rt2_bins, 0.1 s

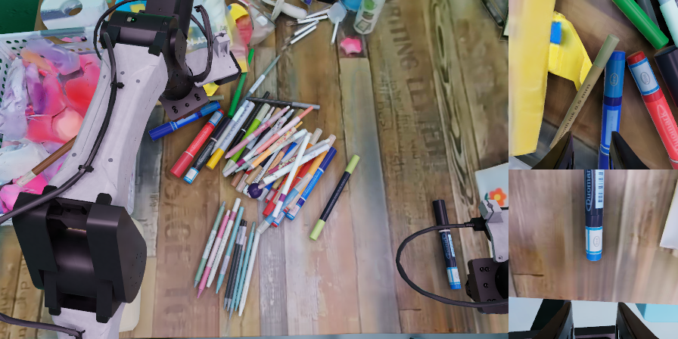R 141 -315 91, -1 1 -100, -9 -100 -1, 29. L 515 73 65, 20 -6 -98, -92 -36 -17, 26. Camera 157 8 723, 31 -5 -95, -15 -99 0

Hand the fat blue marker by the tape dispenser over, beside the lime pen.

0 128 128 128 128 128 128 179 127 128 126 128 129 128 186
